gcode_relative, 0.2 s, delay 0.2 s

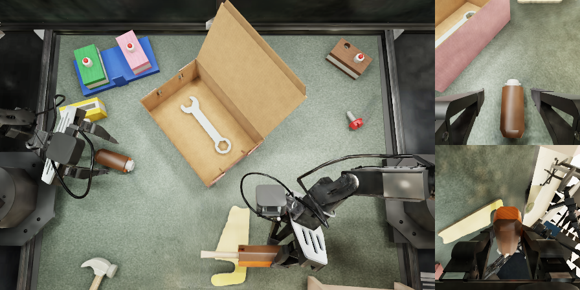R -107 -104 106, -61 50 -62, -72 -1 70, 36. L 88 239 75, -15 -67 -72, -96 28 -6, 56. Camera -1 2 712, 18 1 -98, 1 -100 0

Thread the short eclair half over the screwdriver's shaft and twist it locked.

T1 G91 G1 X0.0 Y0.0 Z0.0 A0.0 B0.0 C0.0 S0.0
T2 G91 G1 X1.2 Y4.0 Z-3.3 A0.1 B0.4 C-0.7 S56.1
